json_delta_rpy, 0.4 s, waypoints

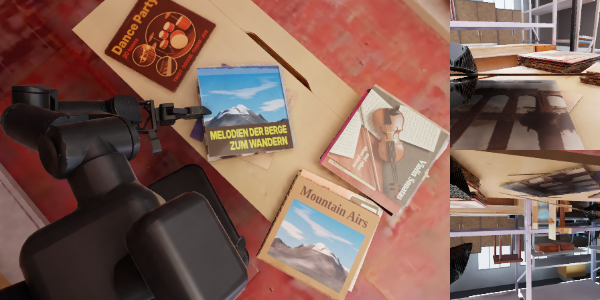R 164 -90 145, 79 61 1, -1 0 100, 60. L 257 330 110, 91 -33 -26, -25 9 -96, 4. Camera 160 29 1232, 7 14 -99, 88 -47 0

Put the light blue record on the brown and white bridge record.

{"right": {"position": {"x": -0.5, "y": -2.7, "z": -3.0}, "rotation": {"roll": -0.7, "pitch": 0.8, "yaw": -0.1}}, "left": {"position": {"x": 1.1, "y": -0.3, "z": -21.4}, "rotation": {"roll": -0.1, "pitch": -0.2, "yaw": -0.1}, "grip": 0.00}}
